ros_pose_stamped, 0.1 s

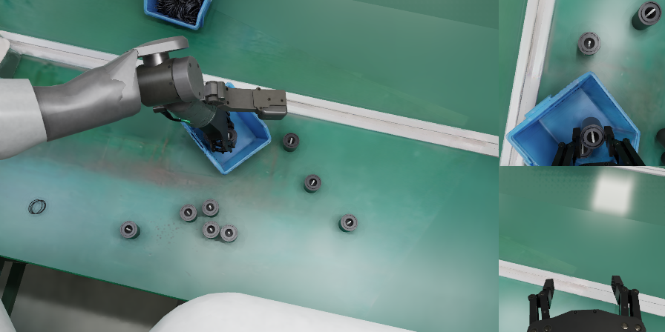R 460 -339 206, 77 19 -60, 26 -96 3, 72. L 390 139 69, 8 -27 -96, -96 -27 -1, 30. Camera 126 45 903, 25 5 -97, 21 -98 0
right_pose: {position: {x: 0.4602, y: -0.3393, z: 0.2064}, orientation: {x: -0.887, y: -0.124, z: -0.443, w: 0.046}}
right_gripper: {position: 0.0724}
left_pose: {position: {x: 0.3900, y: 0.1392, z: 0.0688}, orientation: {x: 0.787, y: -0.600, z: 0.115, w: 0.082}}
left_gripper: {position: 0.0303}

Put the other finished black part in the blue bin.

left_pose: {position: {x: 0.3882, y: 0.1391, z: 0.0559}, orientation: {x: 0.788, y: -0.600, z: 0.113, w: 0.084}}
left_gripper: {position: 0.0245}
